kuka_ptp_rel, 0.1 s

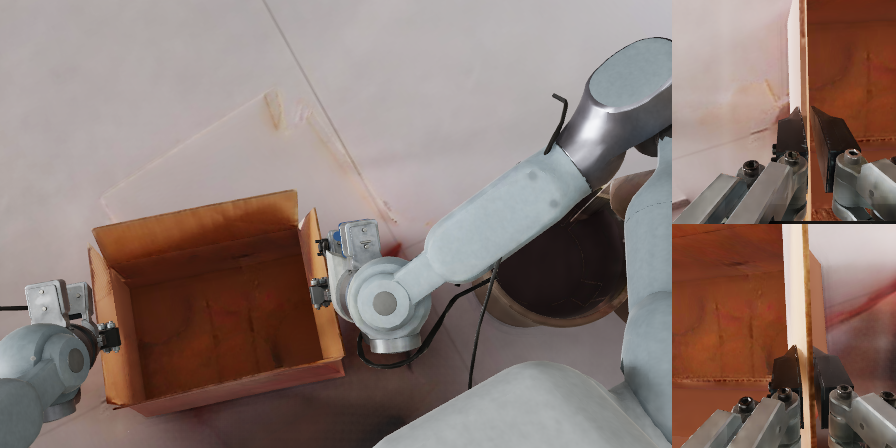R joints 5 56 -81 121 137 29 65, 325 -27 236, 31 12 -94, -28 -94 -21, 8. L joints -48 -37 125 -109 -120 19 -22, 415 287 237, 24 -8 -97, -29 -96 1, 7. Camera 121 63 1446, 22 -12 -97, -47 -88 0

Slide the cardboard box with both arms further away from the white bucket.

R: PTP_REL {A1 -0.22, A2 -1.16, A3 1.66, A4 -1.46, A5 0.46, A6 -2.80, A7 -0.59}
R: GRIP(0.0)
L: PTP_REL {A1 0.90, A2 -2.07, A3 -1.43, A4 2.23, A5 -1.43, A6 0.62, A7 0.50}
L: GRIP(0.0)
